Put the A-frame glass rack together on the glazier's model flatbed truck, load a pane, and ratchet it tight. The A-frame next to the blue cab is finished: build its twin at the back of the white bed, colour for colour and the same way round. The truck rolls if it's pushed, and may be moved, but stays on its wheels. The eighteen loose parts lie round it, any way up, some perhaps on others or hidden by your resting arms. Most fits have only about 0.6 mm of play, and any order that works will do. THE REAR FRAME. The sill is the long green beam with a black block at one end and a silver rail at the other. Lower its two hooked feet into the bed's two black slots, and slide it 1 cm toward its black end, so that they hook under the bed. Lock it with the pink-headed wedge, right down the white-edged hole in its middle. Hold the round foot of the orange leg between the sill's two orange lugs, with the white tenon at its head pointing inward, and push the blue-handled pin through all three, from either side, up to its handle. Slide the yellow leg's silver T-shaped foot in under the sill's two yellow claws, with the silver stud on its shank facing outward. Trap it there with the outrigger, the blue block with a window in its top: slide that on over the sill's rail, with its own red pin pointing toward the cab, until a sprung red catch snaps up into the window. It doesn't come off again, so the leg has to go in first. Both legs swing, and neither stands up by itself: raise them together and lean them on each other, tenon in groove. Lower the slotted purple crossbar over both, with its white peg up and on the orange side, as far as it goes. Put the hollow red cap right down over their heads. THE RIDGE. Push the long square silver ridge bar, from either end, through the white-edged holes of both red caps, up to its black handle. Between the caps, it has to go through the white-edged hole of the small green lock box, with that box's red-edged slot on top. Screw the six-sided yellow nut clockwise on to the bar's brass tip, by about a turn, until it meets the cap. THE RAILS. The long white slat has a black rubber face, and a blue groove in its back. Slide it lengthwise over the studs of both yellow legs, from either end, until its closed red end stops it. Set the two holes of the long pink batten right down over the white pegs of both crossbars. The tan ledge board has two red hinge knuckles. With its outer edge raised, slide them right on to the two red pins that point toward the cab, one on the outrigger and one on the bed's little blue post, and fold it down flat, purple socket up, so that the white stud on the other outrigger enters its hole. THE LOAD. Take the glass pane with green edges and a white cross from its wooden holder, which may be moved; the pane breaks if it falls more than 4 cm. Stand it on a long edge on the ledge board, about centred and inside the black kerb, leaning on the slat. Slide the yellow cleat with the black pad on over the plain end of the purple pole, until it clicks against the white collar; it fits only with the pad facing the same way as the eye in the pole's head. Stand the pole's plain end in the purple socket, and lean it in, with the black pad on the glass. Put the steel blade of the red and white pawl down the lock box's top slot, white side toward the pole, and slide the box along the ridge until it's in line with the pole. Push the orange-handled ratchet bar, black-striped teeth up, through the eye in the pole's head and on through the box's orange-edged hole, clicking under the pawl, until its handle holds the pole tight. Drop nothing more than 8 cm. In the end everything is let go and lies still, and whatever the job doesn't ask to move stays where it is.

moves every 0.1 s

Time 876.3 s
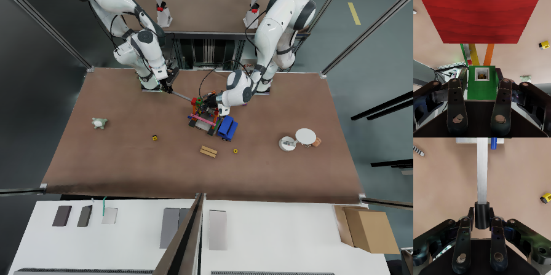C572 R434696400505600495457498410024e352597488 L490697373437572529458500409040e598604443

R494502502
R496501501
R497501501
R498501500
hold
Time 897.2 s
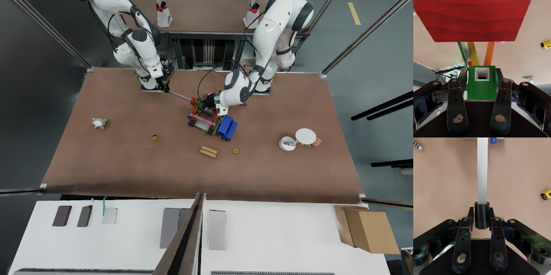C572 R428697402507600493458497409024e346600494 L488698374439573530456499410040e597604442

R494501503 L500497500
R496501501 L500497500
L499494501
R501501498 L498492502
R502501497 L498492502
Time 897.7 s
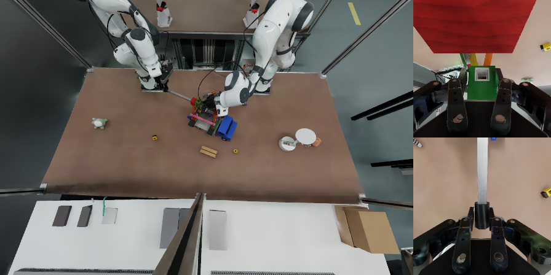C572 R426697403507599493458497409024e344601496 L488699373439573530456500410040e596605442

R503501498 L498492502
R503501498 L499492502
R503501498 L499493501
R503501498 L500495501
R503501498 L500497501
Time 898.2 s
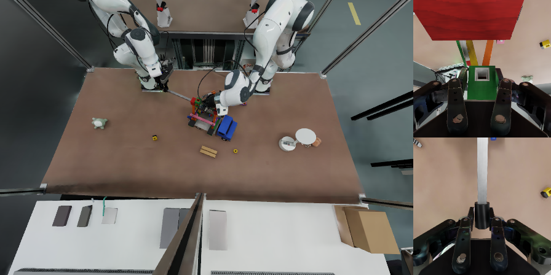C572 R426697403507599493458497409024e344601496 L488697373438573529456499410040e597604442

R503501498
R503501498 L500501502
R503501498 L500501502
R503501498 L500501502
R503501498 L501501502
R502501498 L501501502
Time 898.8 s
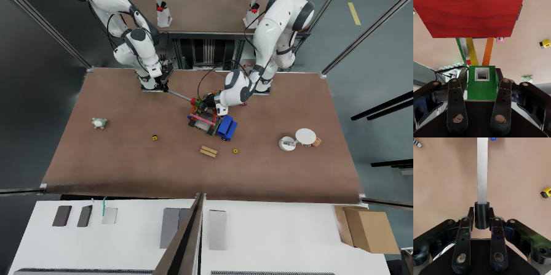C572 R426698403507600493458497409024e345601495 L488697373438573529456499410040e597604442

R502501499
hold
hold
hold
hold
hold
L500499500
L499499499
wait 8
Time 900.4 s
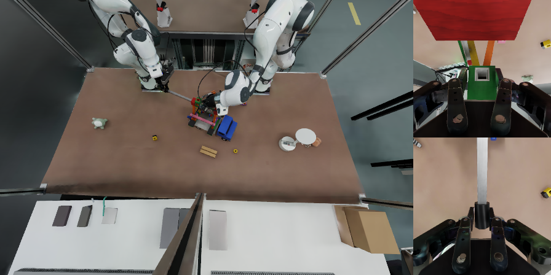C572 R426698403506600494458497409024e346600495 L488697374438573530456500410040e597604442

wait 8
R500500501
R501502502499501499490
R501502502
R500501503
R499501502
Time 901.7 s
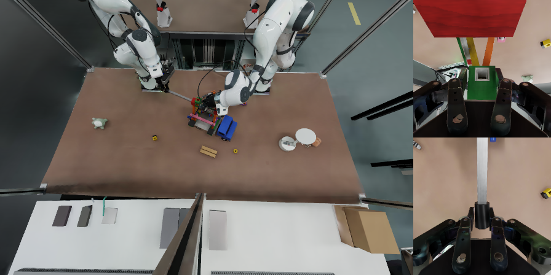C572 R427698403507599493457496410024e345600495 L488697374438572530456499410040e597604442

R499500502
R498500502
R498500502
R498500502
R498500502
R498500502
R498500502
R499499502
hold
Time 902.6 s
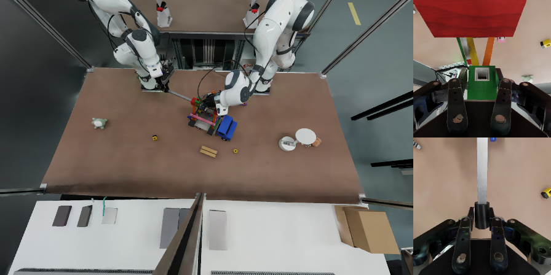C572 R427699403507599492457496410024e345600495 L488697374438572530456499410040e597604442

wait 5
L498501502
L496501504501500499490
L497501504
L497501503
L497501502
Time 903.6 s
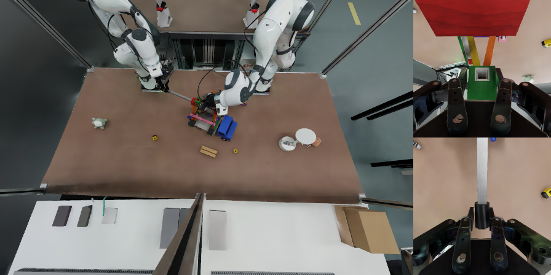C572 R427698403507599492457496410024e345601496 L488697374438572530456500410040e597604442

L497501502
L497501502
L497501502
L497501501
L498502501
L499502500
L500502499
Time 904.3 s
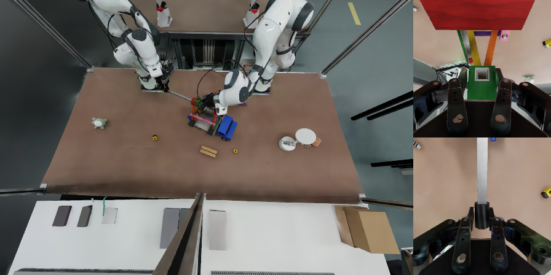C572 R427698403507599492457496410024e345601496 L487697375438572531456501410040e597604442

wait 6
R501501500
R502502500
R502502499
R502502498
R502501497
R503500496
R503500497
R504500497
R505500498
R506501499
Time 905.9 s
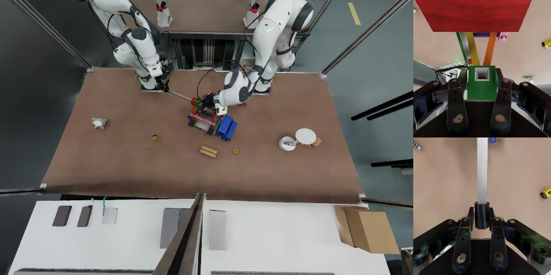C572 R427697403507599492457496410024e345601496 L487697374438573530456501410040e597605442

R506503499
R506504499
R506505498
R506506497
R506506495
R507505494
R507505495
R508504495
R511504494
R514504493
R515505492
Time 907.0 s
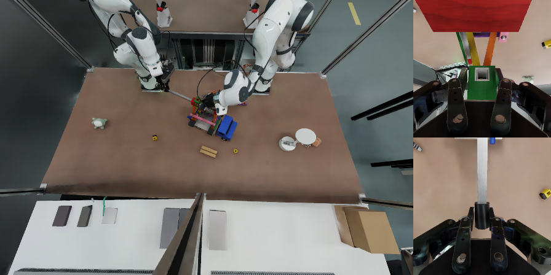C572 R428697403507599491457495410024e345600495 L487697374439573530456501410040e597605442

R515506492 L500501501
R516506492 L500502502
R516506492 L499502501
R517506491 L498502500
R519506491 L497500500
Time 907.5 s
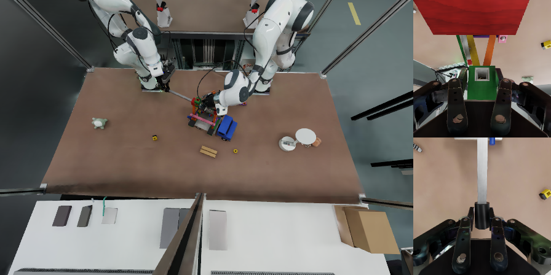C572 R429697403507599492457495410024e346600495 L487697374439573530457500410040e597605442

R520507490 L497499500
R521507490 L497498501
R522507489 L498497502
R500500500 L500500500
R500500500500500500490
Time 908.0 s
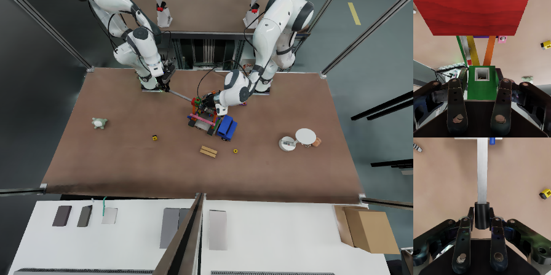C572 R429696403506599492456496410024e346600494 L487697374439573530457500410040e597605442

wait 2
R497500501
R495500503
R492500504
R490501505
R487501505
R488502505
R489504504
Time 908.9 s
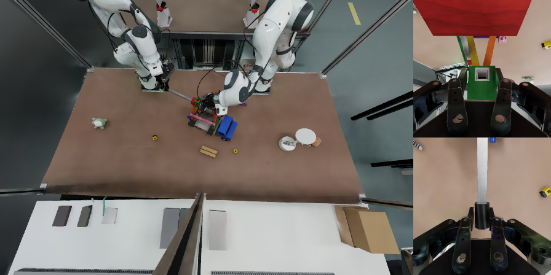C572 R428695404506600492456496410024e345600495 L487698374439573530456501410040e596605442

R490505503
R491505502
R491505501
R491505501
R492505501
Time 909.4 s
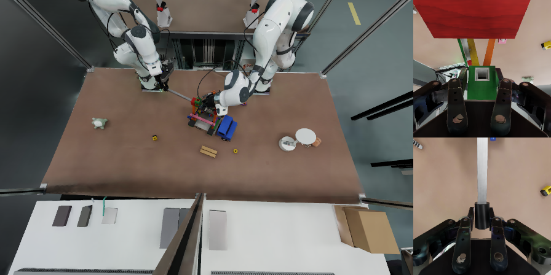C572 R426696404506600493456496410024e344601496 L488697374439573530457501410040e597605442

R494504500
R496503499
R498503498
R500502497
R500502497
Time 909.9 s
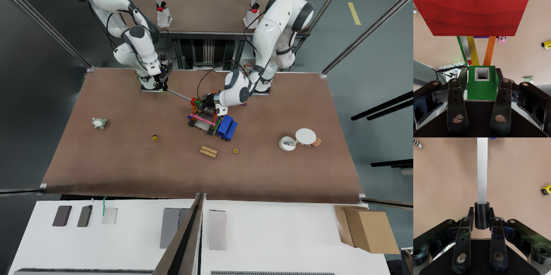C572 R425696405507599492456496410024e343602498 L488697374439573530456501410040e597605442

R500501497
R500501498
R500501498
hold
hold
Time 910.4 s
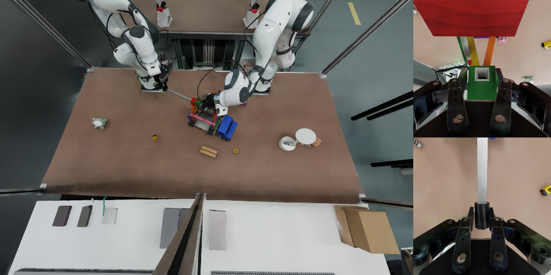C572 R425696404507599492457496410024e343602498 L487697374439573530456501410040e597605442

hold
hold
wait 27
R500502501500500499490
R501505500500499498490
R501507500499499497490
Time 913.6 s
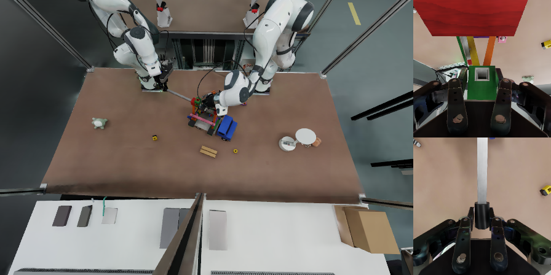C572 R425697404507599492456496410024e343601497 L487697374438573530456501410040e596605442

R501507500499499497490
R501507501499498497490
R501507501499498497490
R501507501499498498490
R501507501499498498490
R501506501
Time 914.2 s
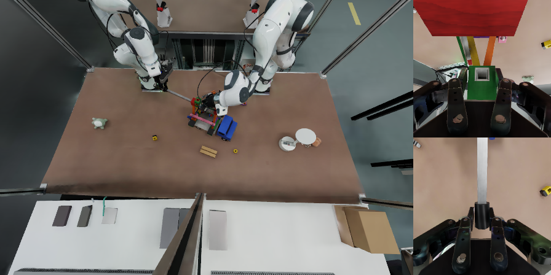C572 R425697404507599492457496410024e343601497 L487697374438573530456501410040e596605442

R501506502
R500504503
R500503503
R499501503
R500500503
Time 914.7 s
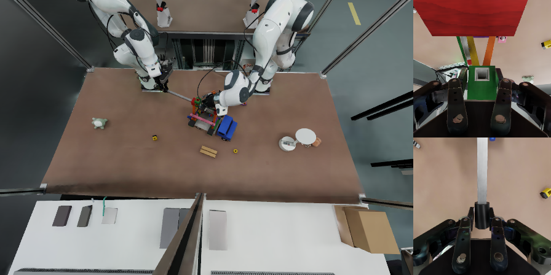C572 R425699404508599491458496409024e343601497 L487697374438573530456501410040e596605442

R500499503
R500499503
R500499503
R500499503
R500499502
R500499502
R500499502
R500499502
R500499502
R500498502
R499498502
R500498501
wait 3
L500500502
L499499504499500498490
L499499504
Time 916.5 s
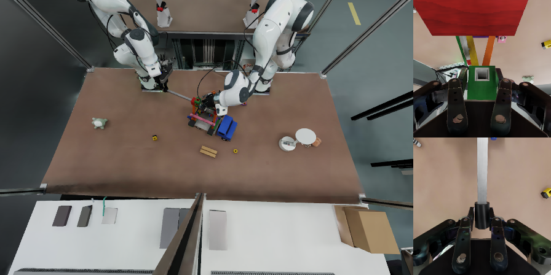C572 R425699404508599491458496409024e342602497 L487697374438573530456501410040e596605442

L499499504
L500499503
L501499502
L501499502
L502499502
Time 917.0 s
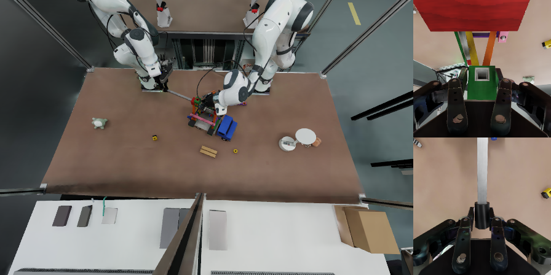C572 R425699404509599492458496409024e342602497 L487698374439573530456500410040e596605442

L502499502
L502498502
L502498501
L502498501
L502499501
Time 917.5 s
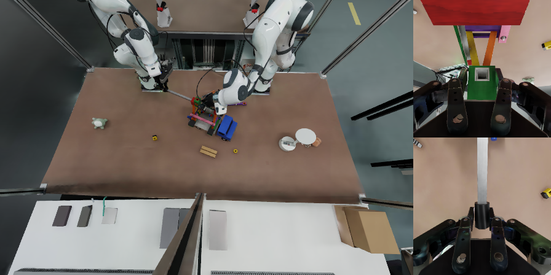C572 R425698404509599492458496409024e342602497 L487697375440574530456500410040e597604443

L502500501
L502500501
L502501501
L502501501
L502501501
L502501501
L501500501
L501500501
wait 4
R500502500
R502503500
R502503498
R503503497
R503502496
R504501495
R505500495
R506500495
R508501496
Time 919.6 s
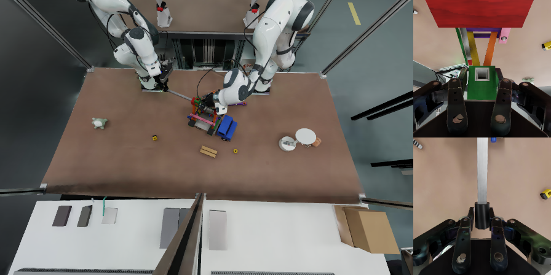C572 R426698404509599491458496409024e342602497 L487697375440574530456501410040e597604443

R508502497
R509504497
R509505497
R509506495
R510506494
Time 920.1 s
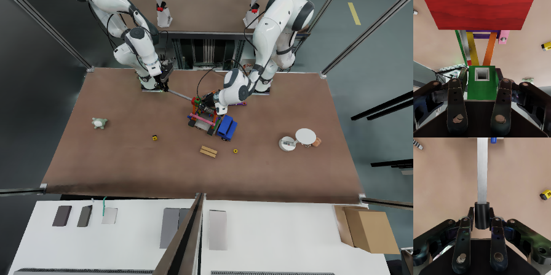C572 R426697404509599491458496409024e343602497 L487697375440574530457501410040e597604443

R510506493
R510506492 L498500502
R511505493 L498500502
R512505494 L498500503
R515504492 L498500503
R517504491 L498500503
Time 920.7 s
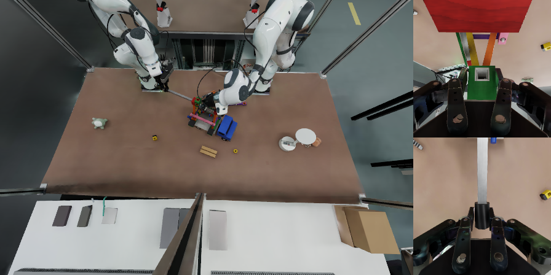C572 R427697404509599491458496409024e343601497 L488697374440574529457501410040e597604443

R519504490 L498500503
R500500500 L500500500
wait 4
R500500500499500498490 L502500499
R499500500498500496490 L503499499
R498501501498500495490 L503499499
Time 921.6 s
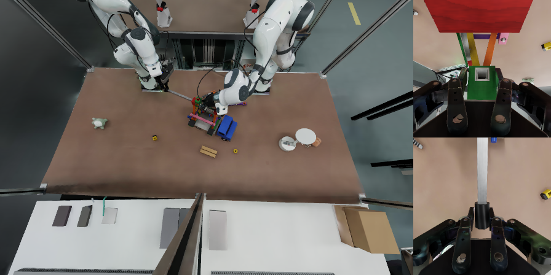C572 R427697404508599492458496409024e344601496 L488697374440574530456501410040e597604443

R497501501497500493490 L503499499
R497502501496500492490 L503499498
R496502501496500491490 L503499497
R496502502496500491490 L503500497
R495502503496500491490 L503500497
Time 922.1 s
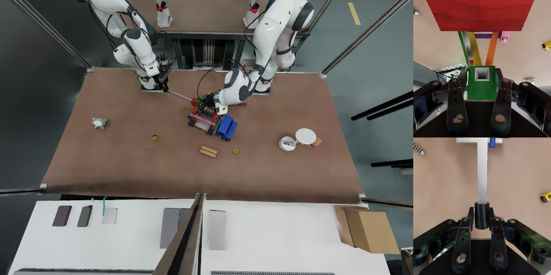C572 R426698403515598489457497410024e341603499 L488697375440574530456501410040e597604443

R496502503497499493490 L503500497
R497502503498499495490 L503500498
R498503502499499496490 L502500499
R499503502499499497490
R500504502
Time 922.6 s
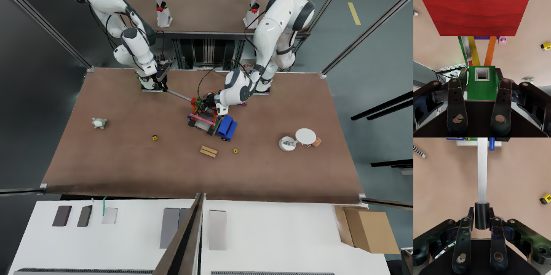C572 R425698403518597488457497410024e338605501 L489697374440574530456501410040e597604443

R500503502
R500502502
R500500502
hold
hold
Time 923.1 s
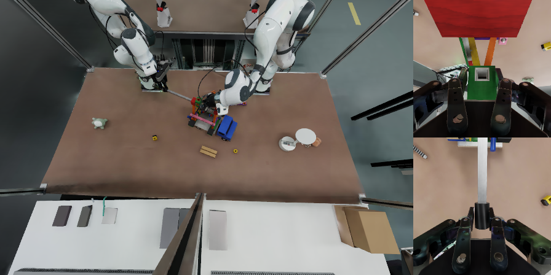C572 R425698404520597487458497409024e336606502 L489697374440574530456501410040e597604443

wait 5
R501499499
R501499498
R501499497
R501500497
R502501496
R503501496
R503502497
R504502497
R505502498
R505501498
R506501497
R506500497
R506500496
R506500495
R506501494
R506501494
R506502494
R507503494
R508504495
R508503495
R509503496
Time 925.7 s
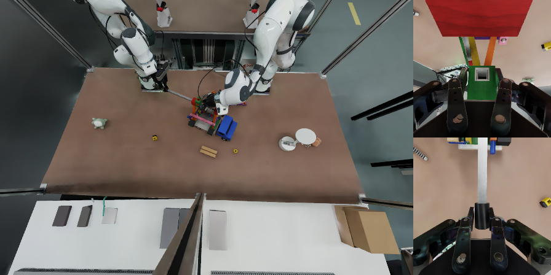C572 R426698404521597486458496409024e336606502 L489697374440574530456501410040e597604443

R509502496
R509502495
R509502494
R509501493
R509502492
R509503492
R510503492
R511503493
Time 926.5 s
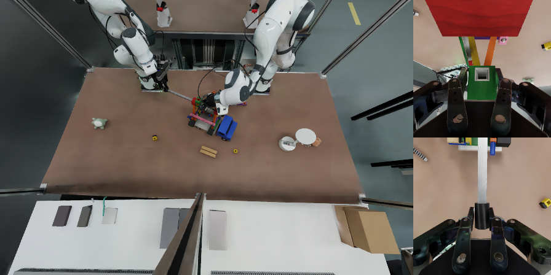C572 R427697403522597486458496409024e336606501 L489697374440574530456501410040e597604443

R510503494
R510503494
R509503494
R509503494
R509503494
R508503495
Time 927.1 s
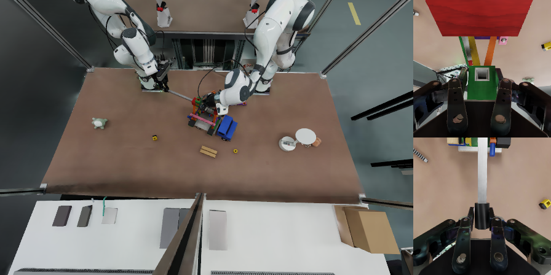C572 R428697403522597486458496409024e337605500 L489697374440574530456501410040e597604443

R507504496
R506504497
R505504499 L498500502
R504504500 L497500503
R504503500 L497500503
